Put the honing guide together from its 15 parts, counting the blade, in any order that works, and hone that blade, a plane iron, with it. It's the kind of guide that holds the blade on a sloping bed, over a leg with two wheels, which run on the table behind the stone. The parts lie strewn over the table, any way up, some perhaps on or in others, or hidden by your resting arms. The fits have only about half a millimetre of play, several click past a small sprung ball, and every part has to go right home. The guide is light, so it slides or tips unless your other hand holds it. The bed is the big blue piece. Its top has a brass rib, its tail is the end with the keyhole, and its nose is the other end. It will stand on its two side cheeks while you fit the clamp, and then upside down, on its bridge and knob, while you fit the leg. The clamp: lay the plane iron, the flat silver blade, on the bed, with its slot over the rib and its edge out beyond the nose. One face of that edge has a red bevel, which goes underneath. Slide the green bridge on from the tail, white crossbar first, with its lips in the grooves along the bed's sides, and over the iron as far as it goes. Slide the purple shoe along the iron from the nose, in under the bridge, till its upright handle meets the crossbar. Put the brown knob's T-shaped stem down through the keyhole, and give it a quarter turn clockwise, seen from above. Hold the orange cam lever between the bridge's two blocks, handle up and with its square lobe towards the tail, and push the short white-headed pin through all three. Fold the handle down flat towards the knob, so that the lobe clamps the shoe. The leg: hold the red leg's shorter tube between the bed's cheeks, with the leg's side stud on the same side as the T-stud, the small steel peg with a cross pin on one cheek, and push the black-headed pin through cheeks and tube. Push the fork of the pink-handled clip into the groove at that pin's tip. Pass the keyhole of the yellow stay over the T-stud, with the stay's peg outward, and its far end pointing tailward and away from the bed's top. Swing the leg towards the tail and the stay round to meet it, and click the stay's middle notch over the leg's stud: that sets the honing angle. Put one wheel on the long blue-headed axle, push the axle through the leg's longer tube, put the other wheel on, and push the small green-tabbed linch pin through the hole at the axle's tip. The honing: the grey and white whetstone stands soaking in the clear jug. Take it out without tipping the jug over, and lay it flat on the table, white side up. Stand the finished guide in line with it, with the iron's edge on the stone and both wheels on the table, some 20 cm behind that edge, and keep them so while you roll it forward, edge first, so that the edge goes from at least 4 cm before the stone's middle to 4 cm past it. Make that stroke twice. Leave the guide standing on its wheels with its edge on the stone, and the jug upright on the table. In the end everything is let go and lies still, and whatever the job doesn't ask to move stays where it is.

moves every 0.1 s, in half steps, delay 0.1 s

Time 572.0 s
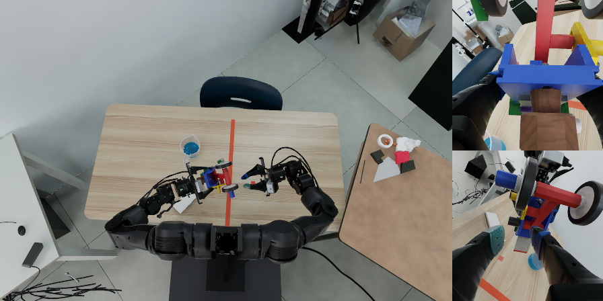C570 R514769316403508478479433571027e579741281 L487775325588523541529541414060e413738268

L466510522478484526490
L472510525479482525490
L474510524479482525490
L478512522477484524490
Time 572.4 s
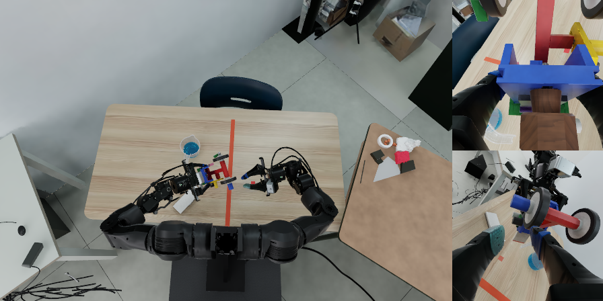C570 R514769316403508478479433571027e579741281 L482779329577545545535529411060e411734268

L479512525479484525490
L481514528479484525490
L491512527480484523490
L496514528481484521490
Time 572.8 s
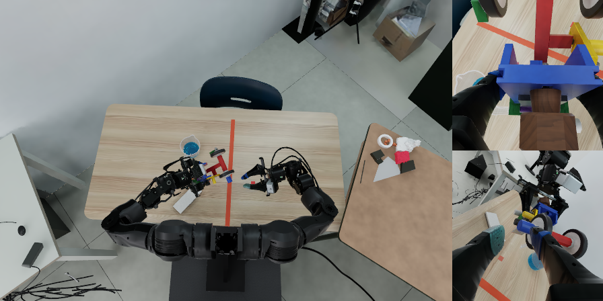C570 R514769316403508478479433571027e579741281 L478784332561566543541519411060e412736271

L496518528480484523490
L498524524478484522490
L501524526478484522490
L503526527477484524490
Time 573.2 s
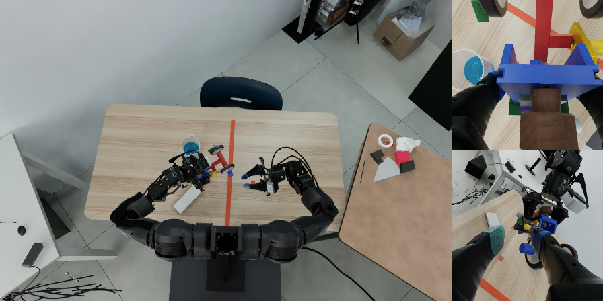C570 R514769316403508478479433571027e579741281 L477789335545582537550511414060e417741278

L506528526477484524490
L510530527477484524490
L511532525477486524490
L514534524477486524490
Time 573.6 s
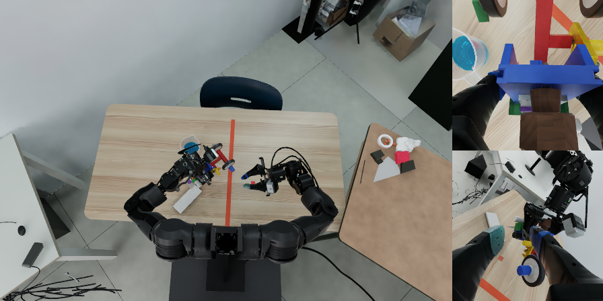C570 R514769316403508478479433571027e579741281 L477796339527593525560505420060e426745288

L514536524476486525490
L517538523476486525490
L518536522479486525490
L513522514487492518490
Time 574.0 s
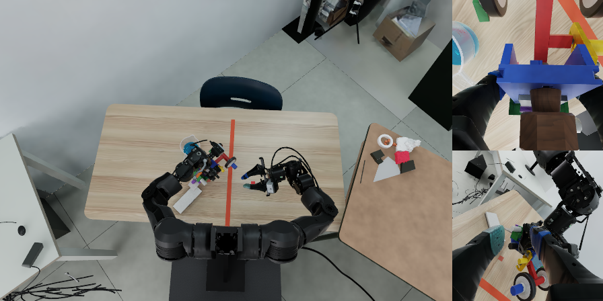C570 R514769316403508478479433571027e579741281 L480804343510599510569500428060e438748297

L507520508490498513490
L499524506493498512490
L493526505493498512490
L494520503494498510490e519490515
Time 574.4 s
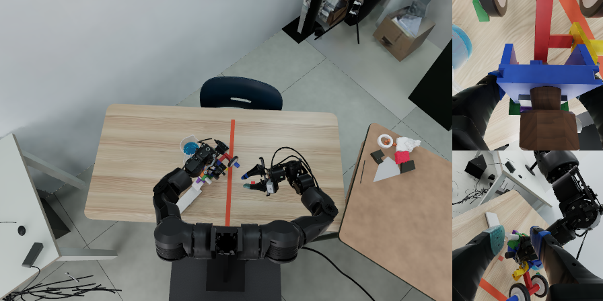C570 R514769316403508478479433571027e579741281 L483809344505600505572500431060e447748301

L494514503495500509490e515488513
L491510504497500510490
L489510507497498510490
L489514503494500510490
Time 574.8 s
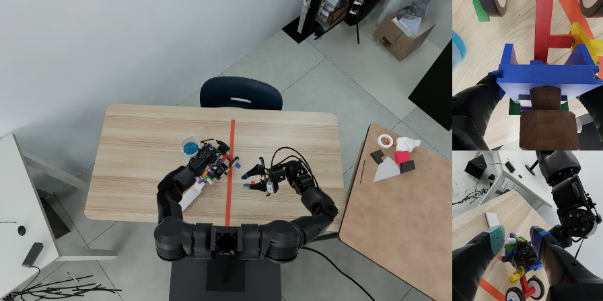C570 R514769316403508478479433571027e579741281 L485812345503600503573500432060e450747303

L487512502495500509490
L488506500498502508490
L486502501498502508490
L484500500498502508490
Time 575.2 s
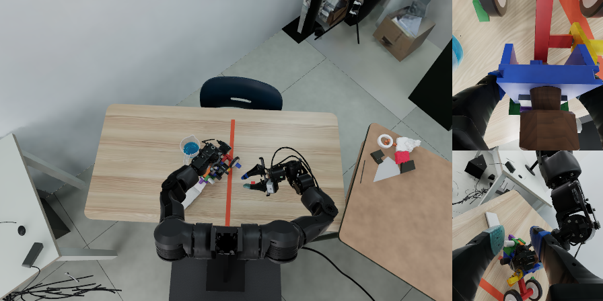C570 R514769316403508478479433571027e579741281 L485814345501600501574500433060e453747303

L481500501498502508490
L482500499499502506490
L482500499499502506490
L487500499
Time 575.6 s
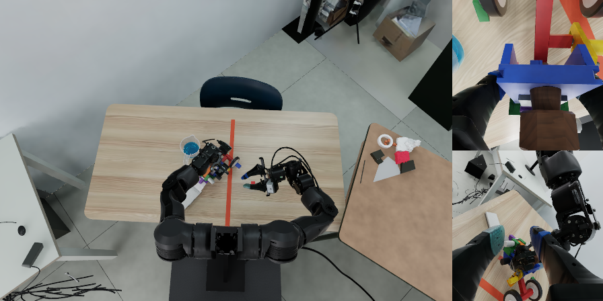C570 R514769316403508478479433571027e579741281 L485814345501600501574500432060e454747304

L488500500
L493500500
L495500501
L496500500
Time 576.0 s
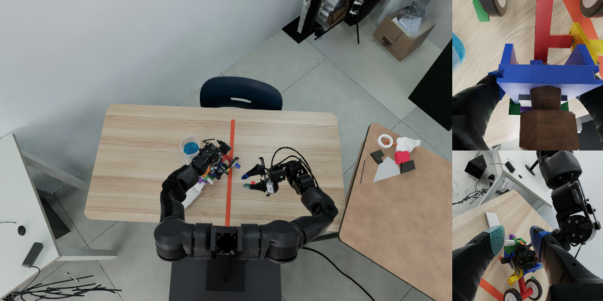C570 R514769316403508478479433571027e579741281 L485814345500600501573501432060e454747304

hold
hold
hold
hold
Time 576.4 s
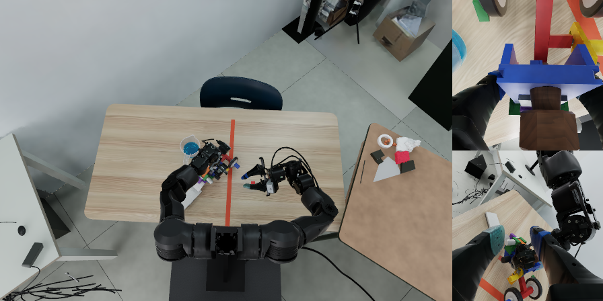C570 R514769316403508478479433571027e579741281 L484814345499600501573501432060e453747304

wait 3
L500506500
L500512500
L498512499
L502514497
L507516495498502499490
L507516492
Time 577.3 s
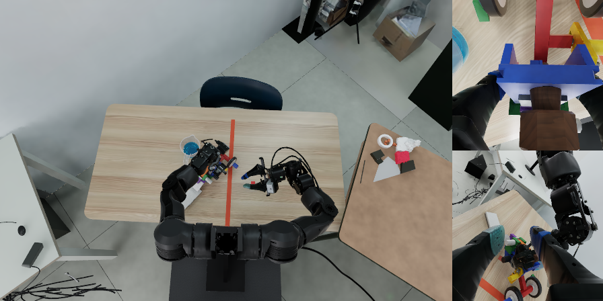C570 R514769316403508478479433571027e579741281 L482816346498600501574502433060e454747304

L506516494
L507518495
L506514494
L506514494
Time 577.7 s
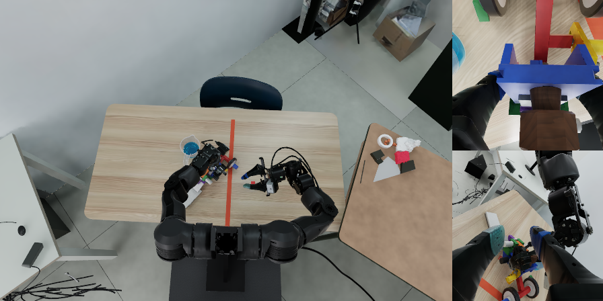C570 R514769316403508478479433571027e579741281 L482818346498600500574502433060e455748303

L506516494
L506516494
L504516493
L504518493
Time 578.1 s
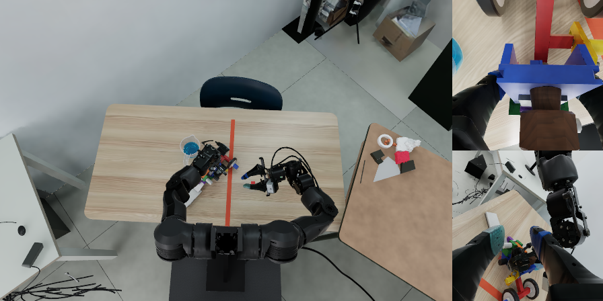C570 R514769316403508478479433571027e579741281 L483820346499600501574502433060e457748303

L505516491
L505512491
L503510490
L501510491
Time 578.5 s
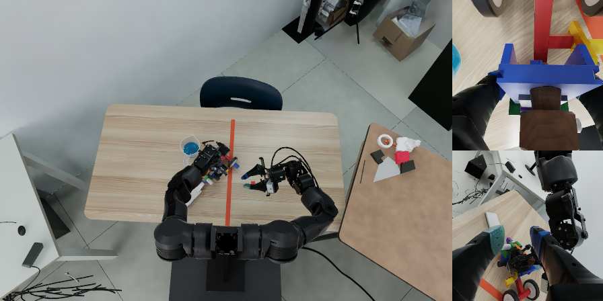C570 R514769316403508478479433571027e579741281 L483821346499600501573502432060e458748304

L501510491
L501510491
L501506494
L500500500
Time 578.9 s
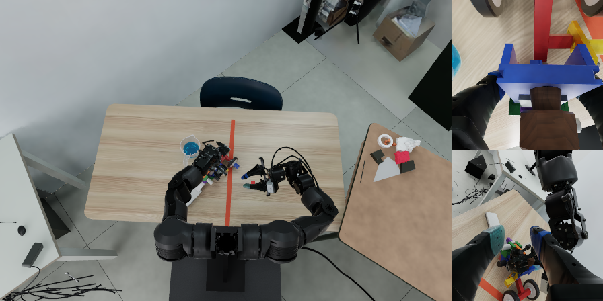C570 R514769316403508478479433571027e579741281 L483821346499600501573502432060e458748304

hold
hold
hold
L499502497500500500508
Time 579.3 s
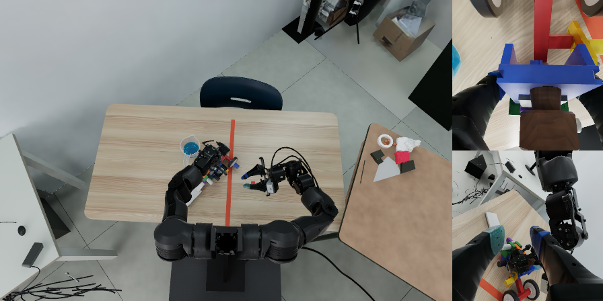C570 R514769316403508478479433571027e579741281 L483821346499600501573501432060e459748304

hold
hold
hold
hold
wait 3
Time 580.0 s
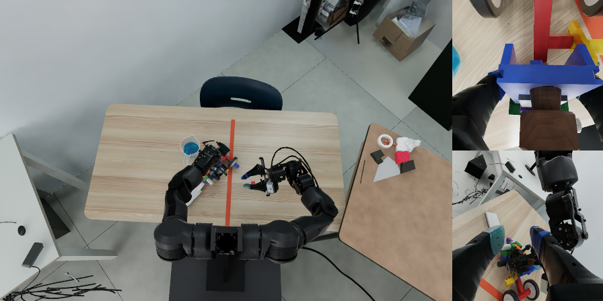C570 R514769316403508478479433571027e579741281 L484821346499600501573501432060e458748303

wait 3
L489500487500500500490
L477504475
L466508467
L459512463
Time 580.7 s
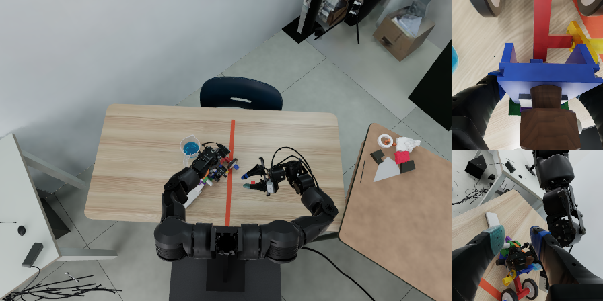C570 R514769316403508478479433571027e579741281 L483821344500600503572502431060e454749302

L457512462
L455510458495498504490
L454510455495498504490
L453514454495498504490e460514465
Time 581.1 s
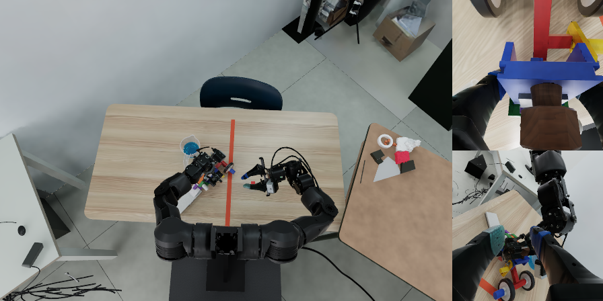C570 R514769316403508478479433571027e579741281 L478821339502600504572502431060e445751298

L453514454494498506490e463512465
L453514454494498506490
L463512465493498505490
L463514465492498507490
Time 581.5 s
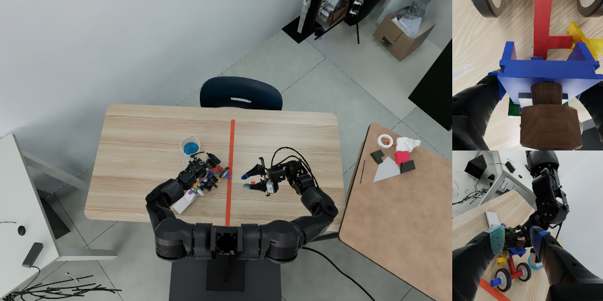C570 R514769316403508478479433571027e579741281 L474821333503600505572501431060e439752293

L461510464493498508490
L462510462493498508490
L469510470493498508490
L471508474494498506490
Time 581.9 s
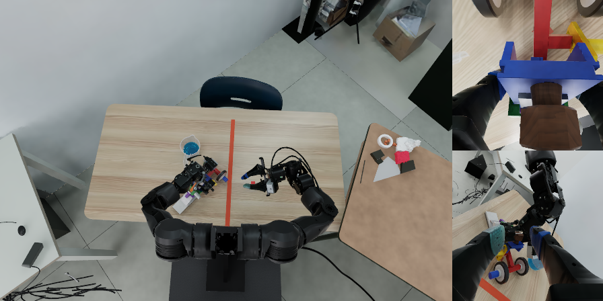C570 R514769316403508478479433571027e579741281 L470821330502600504572501431060e435752290

L471508474494498506490
L471508474494498506490
L473508475494498506490
L473508475494498506490
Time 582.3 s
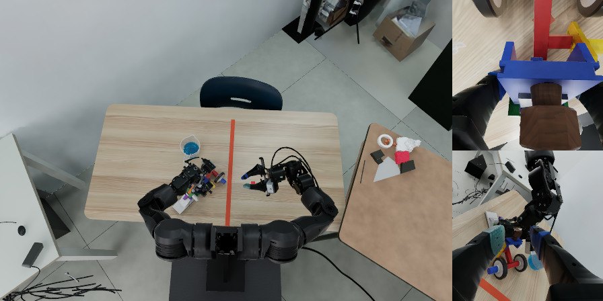C570 R514769316403508478479433571027e579741281 L468821327502600504572501431060e433752288

L475508479494498506490
L479508484495498504490
L483508486495498504490
L483508486494498506490
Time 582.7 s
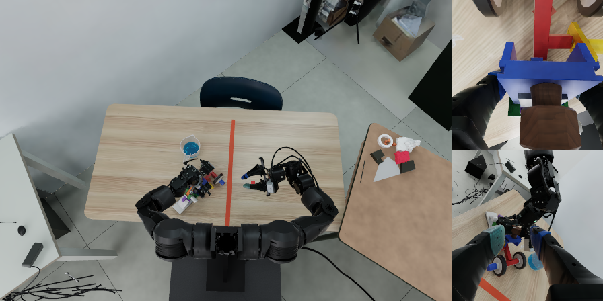C570 R514769316403508478479433571027e579741281 L467821326502600504572501431060e431751287

L485508487494498506490
L500500500500500500490
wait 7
L511500513
L524500526
L532498537
L534496541
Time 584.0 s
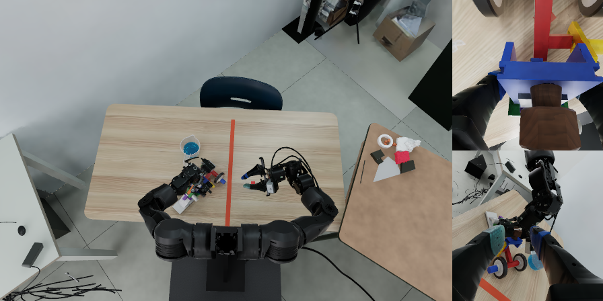C570 R514769316403508478479433571027e579741281 L469821328501600503573501431060e434752289

L536492542
L540490544
L541488545
L540488546
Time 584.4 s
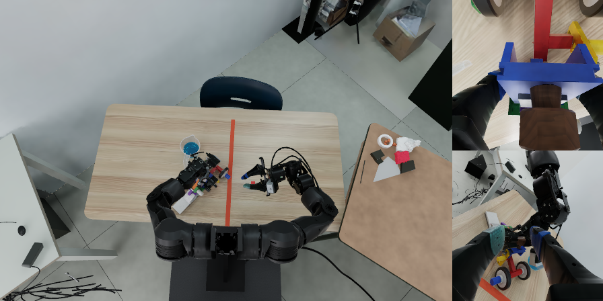C570 R514769316403508478479433571027e579741281 L474821334501600502574501432060e441752294

L540490544
L537492540
L533492535
L523492525
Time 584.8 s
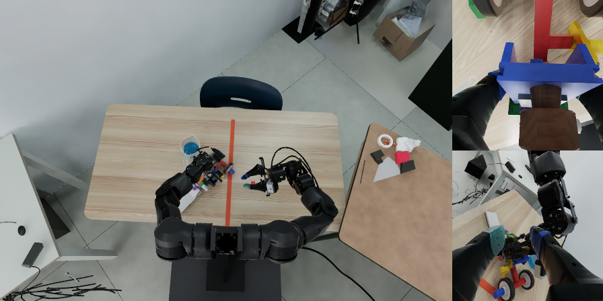C570 R514769316403508478479433571027e579741281 L479821340500600501574501432060e448752298

L520494521
L520496521
L522496522
L519494523
